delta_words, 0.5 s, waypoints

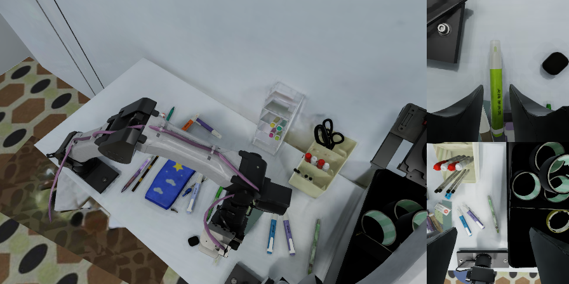R 319 399 161, 29 87 40, 82 -1 -57, 87. L 25 680 97, -28 71 -64, -91 3 42, 30. Camera 717, 0 87 49, 100 0 0

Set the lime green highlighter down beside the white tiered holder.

R right 0 L right 1 down 20 tipaway 1 tipleft 1 open 1
